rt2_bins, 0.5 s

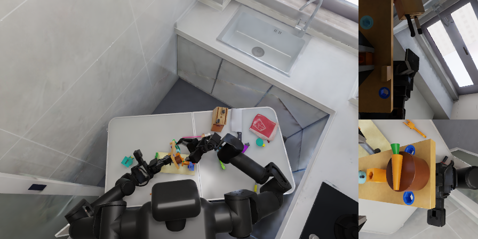R 307 -42 268, -3 75 -66, 76 45 47, 92. L 279 15 258, 33 -90 28, -57 5 82, 18. Camera 76 -20 1373, 35 -2 -93, -8 -100 0

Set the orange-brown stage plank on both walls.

0 130 132 124 125 130 131 34 128 128 128 126 136 134 246
